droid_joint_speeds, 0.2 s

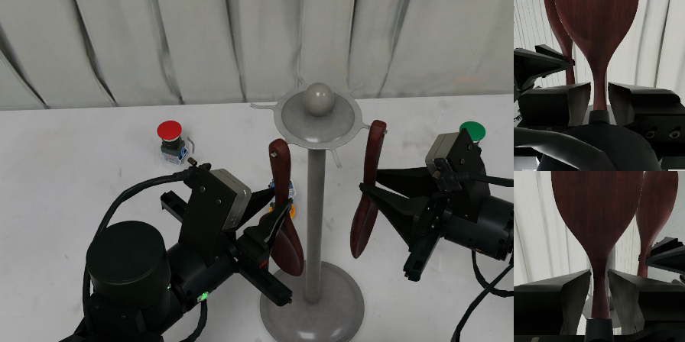R joints 7 99 51 42 -55 -4, 419 -56 310, 48 88 -5, -88 48 1, 19. L joints -18 84 38 41 24 3, 388 47 318, 74 -67 -5, 67 74 2, 19. Camera -17 22 856, 64 7 -77, 4 -100 -5

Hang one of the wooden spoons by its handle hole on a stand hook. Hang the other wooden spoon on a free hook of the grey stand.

[-0.01, -0.01, -0.01, -0.01, 0.00, 0.00, 0.50, 0.00, 0.01, -0.01, 0.03, -0.01, 0.00, 0.50]
